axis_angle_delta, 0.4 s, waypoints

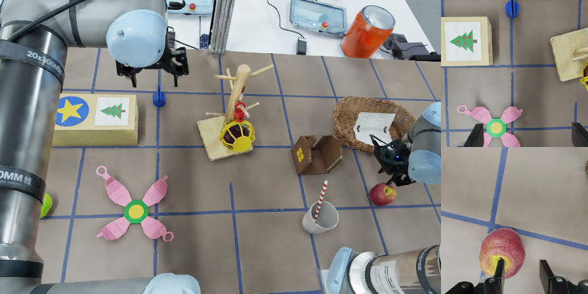R 373 -482 123, -5 -14 -99, 97 22 -8, 40. L 494 232 386, 5 -5 -100, 2 -100 5, 88. Camera 1 199 954, 49 -16 -86, -8 -99 14

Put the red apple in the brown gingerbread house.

right position: -2.3 -4.9 -0.5; rotation: 0.65 -0.30 -0.70 12.7; gripper: 4.1
left position: 0.0 0.0 0.0
